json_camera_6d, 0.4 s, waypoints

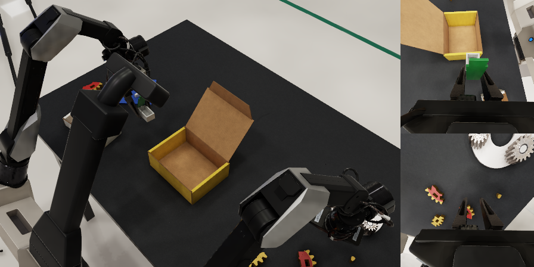R 317 241 961, 7 40 91, 88 41 -25, 29. L -163 -68 1132, 46 88 10, -79 46 -41, 27. Camera 964, 0 -65 -76
{"right": {"position": [0.317, 0.241, 0.961], "rotation": [0.474, -0.818, 0.325, 0.878, 0.409, -0.249], "gripper": 0.029}, "left": {"position": [-0.163, -0.068, 1.132], "rotation": [0.406, -0.110, -0.907, -0.788, 0.461, -0.408], "gripper": 0.027}}

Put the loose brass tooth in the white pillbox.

{"right": {"position": [0.383, 0.293, 0.952], "rotation": [0.583, -0.729, 0.359, 0.804, 0.453, -0.385], "gripper": 0.029}, "left": {"position": [-0.163, -0.067, 1.132], "rotation": [0.406, -0.110, -0.907, -0.788, 0.461, -0.408], "gripper": 0.000}}
